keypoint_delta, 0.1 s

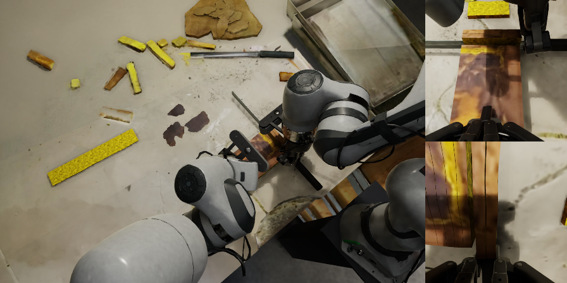R 245 911 233, 16 96 -22, 77 2 64, 17. L 91 883 212, 39 87 31, 63 0 -78, 1. Camera 943, 0 95 31, 100 0 0

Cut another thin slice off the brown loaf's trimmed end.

R497490495512502514486501492 L501503500498500503503500496
